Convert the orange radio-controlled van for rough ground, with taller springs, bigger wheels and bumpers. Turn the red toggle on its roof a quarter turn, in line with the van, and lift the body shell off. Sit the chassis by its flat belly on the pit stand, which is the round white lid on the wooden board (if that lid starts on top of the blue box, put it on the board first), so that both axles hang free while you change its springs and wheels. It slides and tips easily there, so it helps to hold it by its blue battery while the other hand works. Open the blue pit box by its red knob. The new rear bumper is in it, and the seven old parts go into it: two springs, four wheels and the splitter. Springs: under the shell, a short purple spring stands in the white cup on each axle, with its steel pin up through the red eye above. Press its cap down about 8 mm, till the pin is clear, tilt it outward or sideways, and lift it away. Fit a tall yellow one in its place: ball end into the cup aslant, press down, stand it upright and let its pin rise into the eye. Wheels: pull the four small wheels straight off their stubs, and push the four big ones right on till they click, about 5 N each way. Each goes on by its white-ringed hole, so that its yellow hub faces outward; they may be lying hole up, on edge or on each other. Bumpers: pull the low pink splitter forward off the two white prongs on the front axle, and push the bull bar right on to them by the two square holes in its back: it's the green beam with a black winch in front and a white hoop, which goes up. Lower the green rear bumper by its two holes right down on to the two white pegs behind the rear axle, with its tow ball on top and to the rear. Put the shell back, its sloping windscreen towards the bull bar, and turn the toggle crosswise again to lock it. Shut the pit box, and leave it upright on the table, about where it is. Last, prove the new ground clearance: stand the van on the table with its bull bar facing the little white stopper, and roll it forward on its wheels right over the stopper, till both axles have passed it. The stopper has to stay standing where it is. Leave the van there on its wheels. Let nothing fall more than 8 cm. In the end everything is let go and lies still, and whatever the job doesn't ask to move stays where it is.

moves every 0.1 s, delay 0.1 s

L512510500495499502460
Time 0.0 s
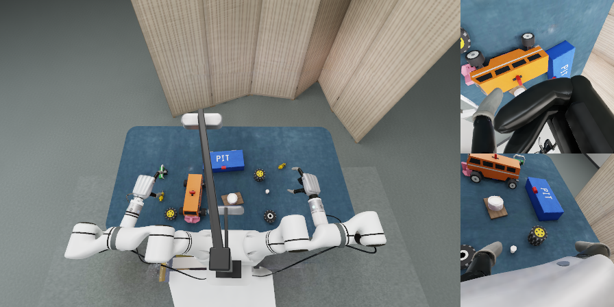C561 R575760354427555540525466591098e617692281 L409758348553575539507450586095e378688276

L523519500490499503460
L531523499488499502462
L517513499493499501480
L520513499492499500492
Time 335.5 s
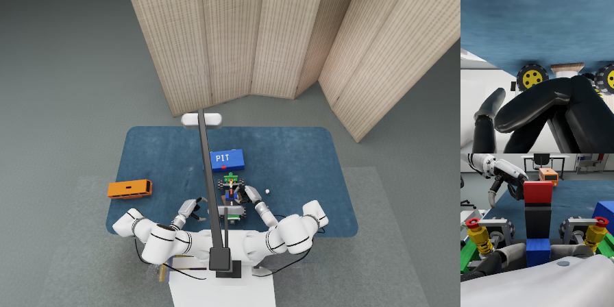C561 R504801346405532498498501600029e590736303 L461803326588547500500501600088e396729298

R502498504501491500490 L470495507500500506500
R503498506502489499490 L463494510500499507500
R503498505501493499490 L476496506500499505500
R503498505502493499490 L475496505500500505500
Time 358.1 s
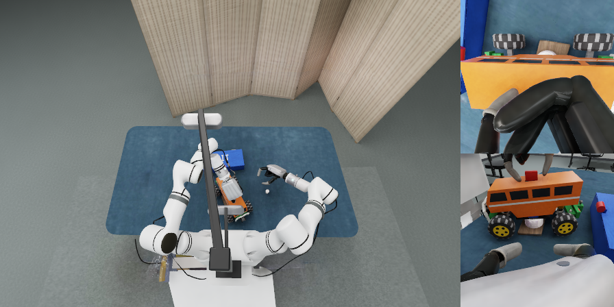C561 R541792368417542463459500591042e594712322 L499782346492598517546519413041e460694335

L499502499499500500475
L499502500499500500475
L499502499500500500475
L499501499
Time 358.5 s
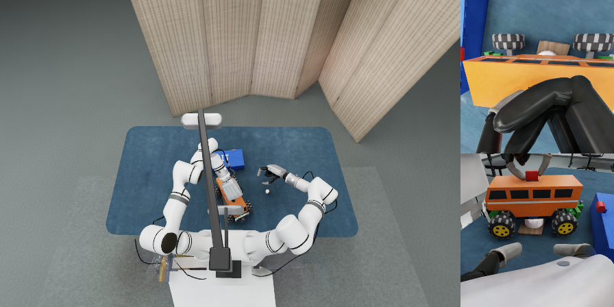C561 R541792368417542463459500591043e594712322 L499783346493598517545519413030e460695335

hold
hold
hold
hold
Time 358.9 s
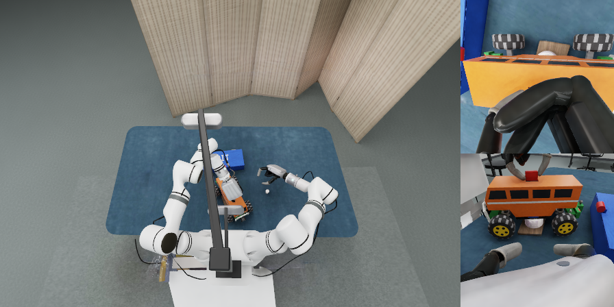C561 R541792368417542463459500591043e594712322 L499783346493598517546519413030e460693335

L499501500500491500490
L499501500500483500490
L500501500500480501490
L500501500500480501490
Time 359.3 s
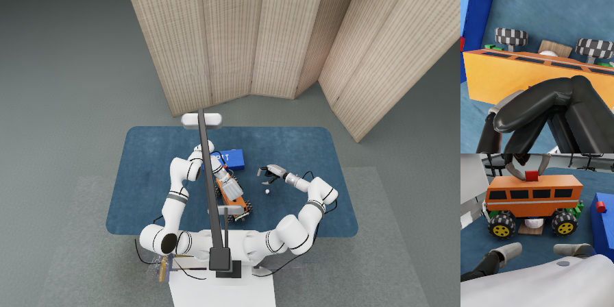C561 R541792368417542463459500591043e594712322 L499783346491598516558518421030e459687335

L500501500500480501490
L500501500500479500490
L500501500500479500490
L499501500500480501490
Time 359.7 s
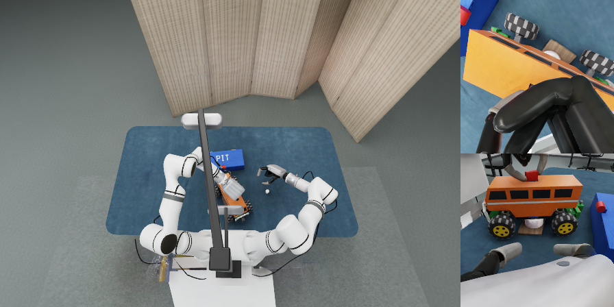C561 R541792368417542463459500591043e594712322 L499783346486598512579518441030e456677334

L500501500500480501490
L500501500500480501490
L499501500500479500490
L499501500500479500490
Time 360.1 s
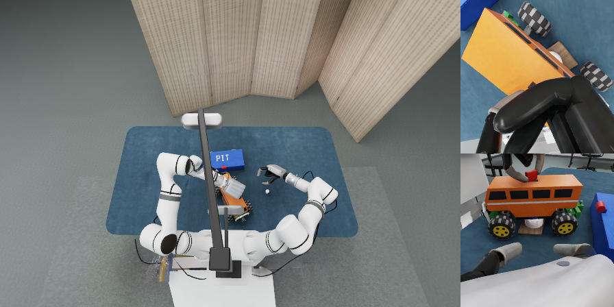C561 R541792368417542463459500591043e594712322 L499783346484598508592518465030e452671333

L499501499499479501490
L499501499499479501490
L499501499498478500490e486500501
L498501499498478500490e494501501
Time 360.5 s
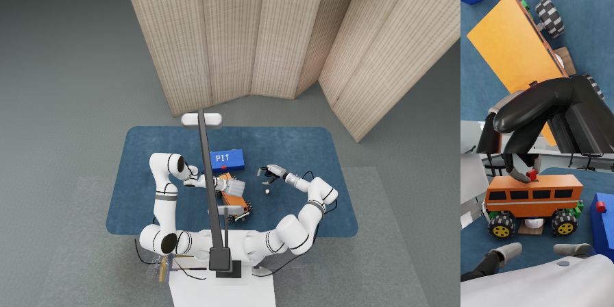C561 R541792368417542463459500591043e594712322 L499783346482598504598518493030e447669333

L499501499498478500490
L499501499498479500490
L499501498499479500490
L499501499499479501490
